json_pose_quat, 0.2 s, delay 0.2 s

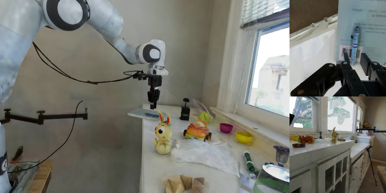R 625 262 68, 2 -1 -100, 64 77 1, 27. Camera 308 -579 248, 30 94 -14, 95 -29 8
{"arm": {"position": [0.625, 0.262, 0.068], "rotation": [0.012, 0.339, 0.941, -0.001], "gripper": 0.027}}

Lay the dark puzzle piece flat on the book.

{"arm": {"position": [0.635, 0.212, 0.083], "rotation": [-0.002, 0.060, 0.998, -0.001], "gripper": 0.039}}
